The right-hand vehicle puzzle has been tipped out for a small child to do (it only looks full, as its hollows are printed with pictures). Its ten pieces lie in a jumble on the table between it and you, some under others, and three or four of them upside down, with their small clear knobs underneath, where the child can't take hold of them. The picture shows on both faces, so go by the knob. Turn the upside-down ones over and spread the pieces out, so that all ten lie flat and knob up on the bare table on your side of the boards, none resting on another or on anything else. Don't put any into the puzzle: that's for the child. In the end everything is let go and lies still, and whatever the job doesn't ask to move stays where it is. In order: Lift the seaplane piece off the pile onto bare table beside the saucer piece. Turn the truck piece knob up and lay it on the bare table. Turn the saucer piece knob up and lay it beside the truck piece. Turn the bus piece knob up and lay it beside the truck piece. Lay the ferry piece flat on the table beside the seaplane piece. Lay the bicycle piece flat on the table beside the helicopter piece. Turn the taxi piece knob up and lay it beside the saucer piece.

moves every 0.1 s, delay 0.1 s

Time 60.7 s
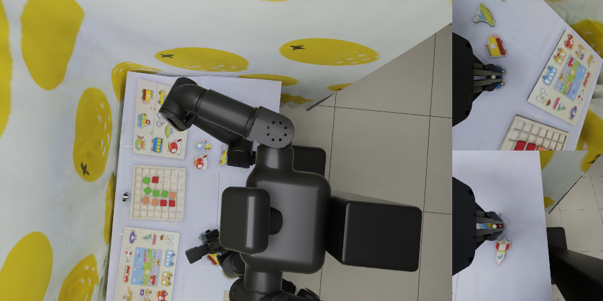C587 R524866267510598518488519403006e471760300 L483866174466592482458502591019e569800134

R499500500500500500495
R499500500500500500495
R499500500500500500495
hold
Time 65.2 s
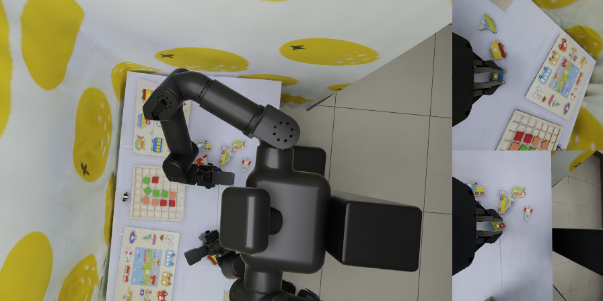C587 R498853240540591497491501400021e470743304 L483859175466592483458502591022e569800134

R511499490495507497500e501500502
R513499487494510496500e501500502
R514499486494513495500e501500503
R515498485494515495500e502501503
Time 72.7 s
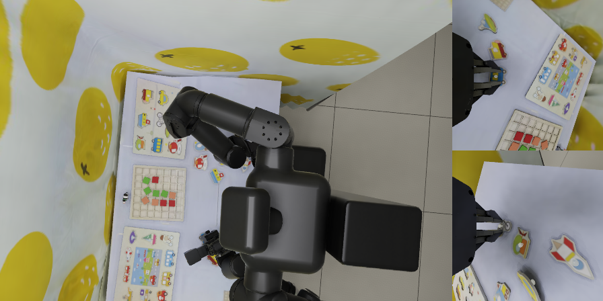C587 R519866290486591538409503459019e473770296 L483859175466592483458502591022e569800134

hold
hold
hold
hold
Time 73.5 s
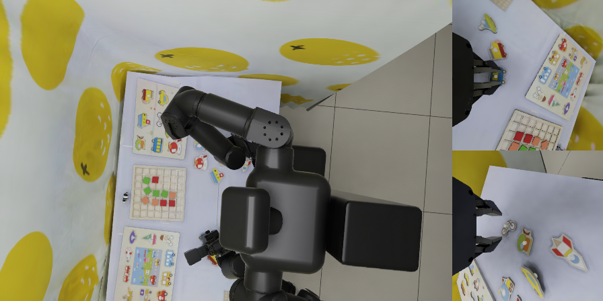C587 R518861289486591538410504457056e471767295 L483859175466592483458502591022e569800134

R487497476495494497519
R487500476494492497509
R487502472492488493500
R484502467490487493500
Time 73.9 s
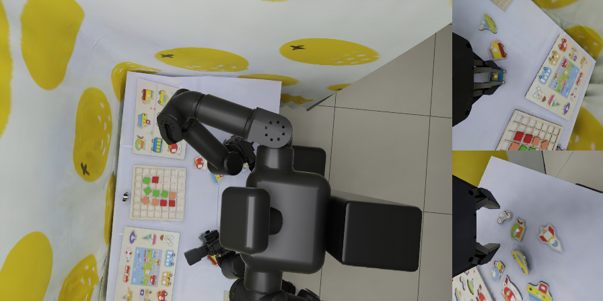C587 R512861277490596527417507444080e468761292 L483859175466592483458502591022e569800134

R485500470491488493500e488468486
R488500476491488493500e487461482
R487499482492487494500
R493499494497492496500
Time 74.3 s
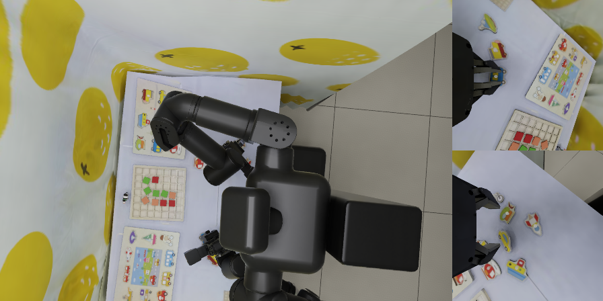C587 R508862266496599513427506431080e466752289 L483859175466592483458502591022e569800134

R493499495497492496500e499483502
R495501491495491495500e501483507
R496499494495493496500
R497499495495493496500
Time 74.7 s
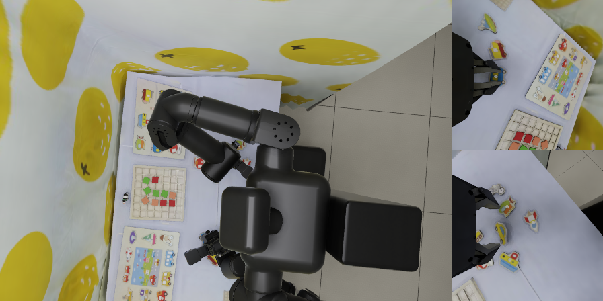C587 R505862262501600506437505423080e464743288 L483859175466592483458502591022e569800134

R495500496496492496500
R494501497496492496500e503489513
R495500499497495497500e505497521
R497500500498498498500
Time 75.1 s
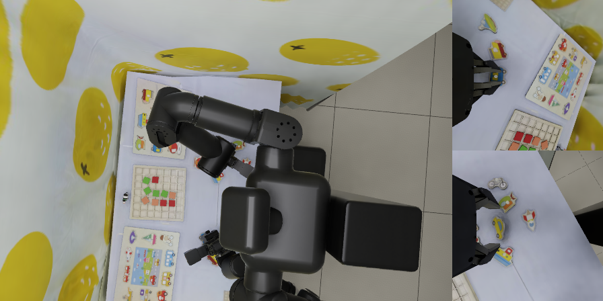C587 R504862259507600499447503416080e465738288 L483859175466592483458502591022e569800134

R496501496498496498500
R496501497499497498500e503500511
R497500500e504503514
hold
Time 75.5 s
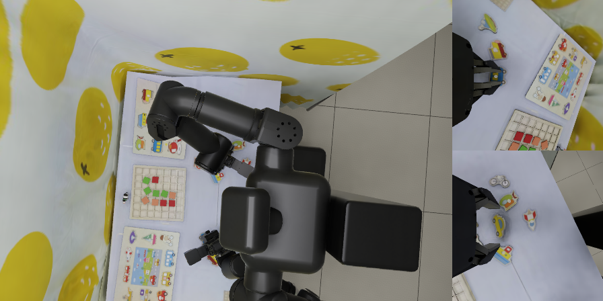C587 R503862258510599497450503413080e466737292 L483859175466592483458502591022e569800134

hold
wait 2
R500503500500497500500
R500505500501494499500
R500508502502492498500
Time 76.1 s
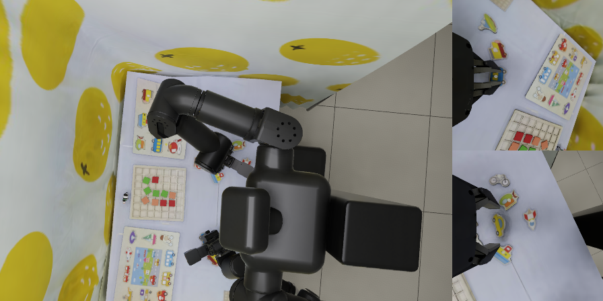C587 R503863258511599498453503412080e466738293 L483859175466592483458502591022e569800134

R499510502502490498500e500509500
R500511502502491499500e502514508
R502511501501495499500
R502511500
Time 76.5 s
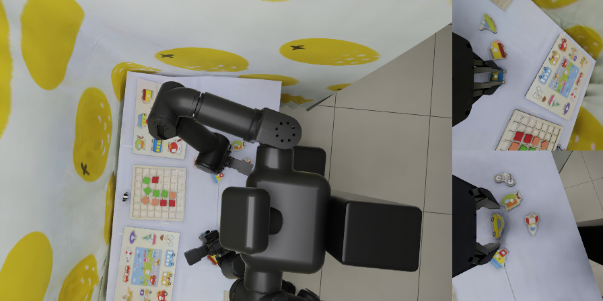C587 R503867258512599501464506407080e466741292 L483859175466592483458502591022e569800134

R501512501e503516509
R501508501500500500467e504512511
R501503501500502500467
R500501500500500500476
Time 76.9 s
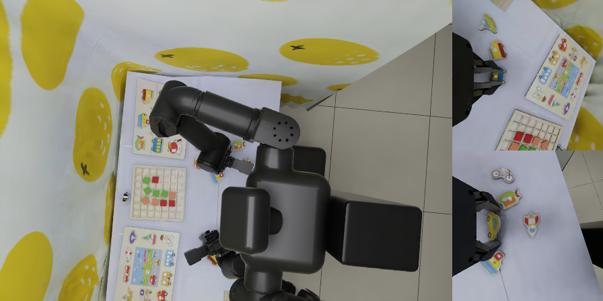C587 R504870258513599502465506407063e466745294 L483859175466592483458502591022e569800134

R499501500500500500486
R499501500500500500486
R499501500500500500486
R499486500
R499471500
R499477500
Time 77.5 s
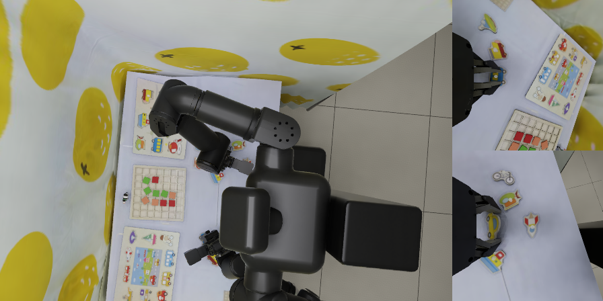C587 R504867258513599502465506407063e466743295 L483859175466592483458502591022e569800134

R498492500e502494507
Re502501505
hold
hold
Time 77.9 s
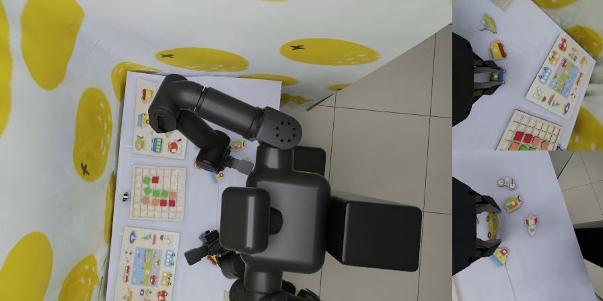C587 R503863258513599502465506407063e467738298 L483859175466592483458502591022e569799133

hold
R493490500 L500495500505499501500
R485481499499501499490 L500491501509498503500
R482475489498504496490 L501488499511497505500
R484474480498506492490 L504487500512497504500
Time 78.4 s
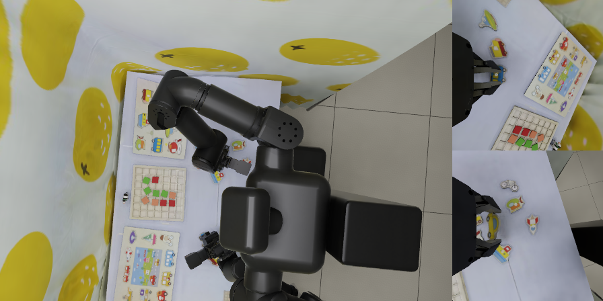C587 R501857257518598501463507407063e469733300 L483855176462592493457489589022e572795131

R483476475497506493490 L505487498511497504500
R486479472496507493490 L505486499511497504500
R492481469496507491490 L508485500511497503500
R494482467497507491490 L508483500511497504500
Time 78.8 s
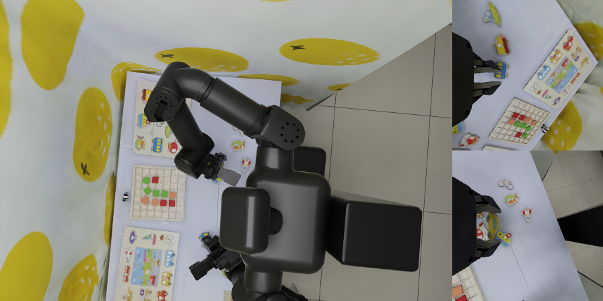C587 R498847246531595495456509411063e470729303 L485849176457590507454471584022e579786127

R495489478498504495490 L506490499506498502500
R496489478497504494490 L507490500506499502500
R497485473497506491490 L507485502510498504500
R494482467496507491490 L510483501511497504500
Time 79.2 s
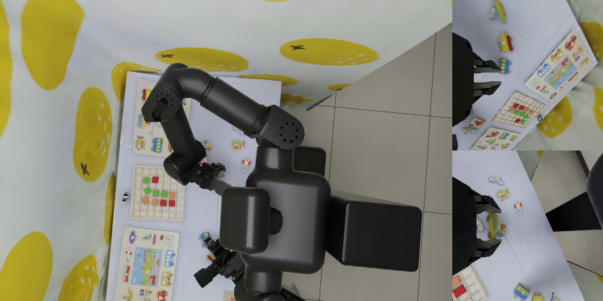C587 R497842236540591489450512414063e470730302 L487844177451586518454458578022e584777124

R496489479498504495490 L508490499506498501500
R495490480498504494490 L508490499507498501500
R496485473497506490490 L507483502511498504500
R493484470496507491490 L510484500510497504500
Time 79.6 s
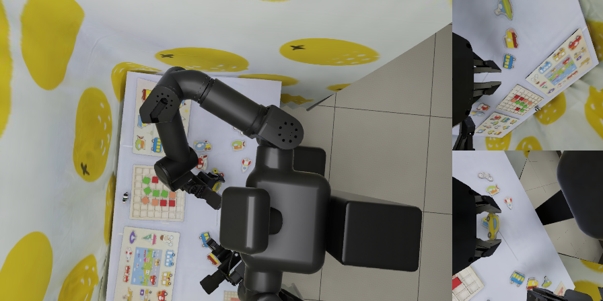C587 R496836226550585482445515418063e469733301 L490838178447580528454445570022e589765123

R494483468496508488490 L512481501512497504500
R494480464496510485490 L513476502516496505500
R492480463495510485490 L515475501516496505500
R492481466495510486490 L515477500516496505500
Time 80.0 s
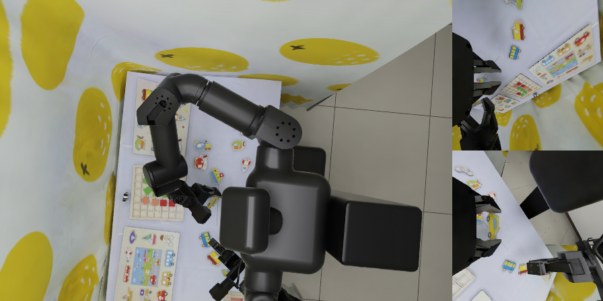C587 R494829214561574472439522423063e468737299 L493829180440569540457429556022e592750122

R494490479497507492490 L510487499509497502500
R495491481497506491490 L509487500509497502500
R496486476496509486490 L508476504515496506500
R494486474495511485490 L509477504517496505500
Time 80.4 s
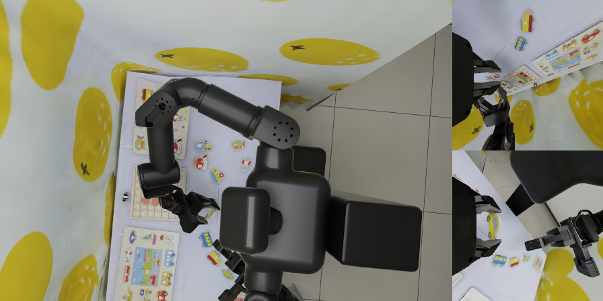C587 R492822203570559460435530431063e467743297 L497818182432552551462415536022e593736122

R495488478495509486490 L508482504515496504500
R497493486497506491490 L505489503509498503500
R497494488497506491490 L502494504509498502500
R496493487497507489490 L499493506512497504500
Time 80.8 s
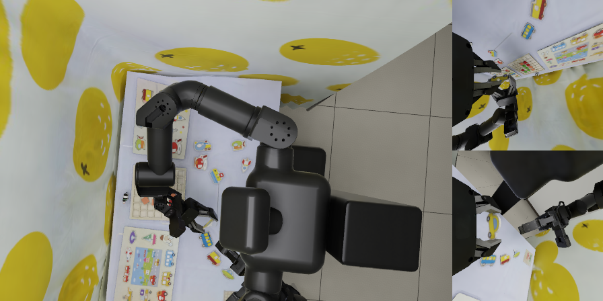C587 R491818196574545449433537436063e467749296 L499812183427539556465408519022e592731122

R496495489497507490490 L498494506511497504500
R497496491497507491490 L498498504510498504500
R498496492497506491490 L498499503510498504500
R497496493497506491490 L498500502510498504500
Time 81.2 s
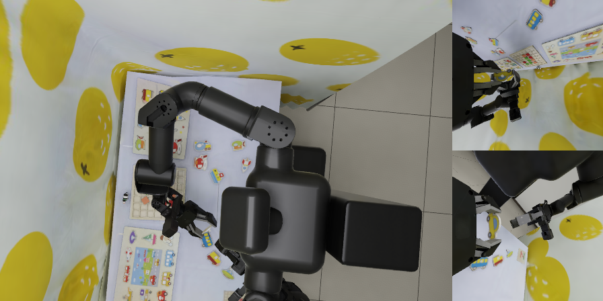C587 R491816193574534442433544440063e468753297 L498810185423527558470405505022e593735122

R497497495498505493490 L498500502508498503500
R497498495499504494490 L498501502506499502500
R497496493498504495490 L497500503507499502500
R498498495499503497490 L497500502505499502500
